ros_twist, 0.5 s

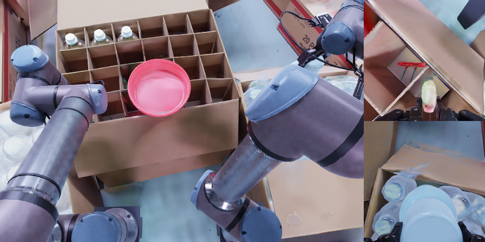R 555 -500 512, 0 0 -100, 31 -95 0, 80. L 406 355 464, -3 -3 -100, -81 58 1, 22. Camera 36 -1 1291, 36 -2 -93, -3 -100 1

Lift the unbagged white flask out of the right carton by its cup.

right_twist: {linear: {x: -0.011, y: 0.018, z: 0.157}, angular: {x: 0.00, y: 0.00, z: 0.00}}
right_gripper: {position: 0.053}
left_twist: {linear: {x: 0.004, y: 0.011, z: -0.096}, angular: {x: 0.02, y: -0.02, z: 0.00}}
left_gripper: {position: 0.000}
